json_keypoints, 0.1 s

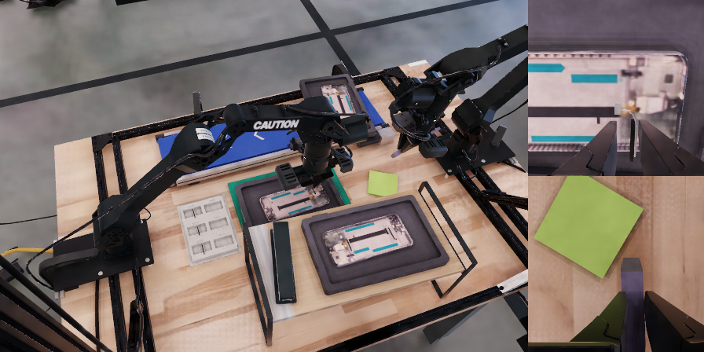R 12 -277 95, 1 25 -97, 100 0 1, 9. L -6 -19 65, 0 0 -100, 3 -100 0, 11. Camera -526 279 894, 57 -19 -80, -32 -95 0
{"right": {"points": [11.0, -306.8, 211.6, -2.2, -277.2, 95.2, 27.1, -277.3, 95.5]}, "left": {"points": [-5.8, -19.8, 185.3, -5.6, -34.5, 65.3, -6.5, -4.0, 65.4]}}

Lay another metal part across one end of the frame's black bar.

{"right": {"points": [11.0, -306.9, 211.4, 2.3, -277.4, 95.0, 22.3, -277.4, 95.2]}, "left": {"points": [-6.9, -22.6, 185.3, -7.0, -32.2, 65.3, -7.6, -12.2, 65.3]}}
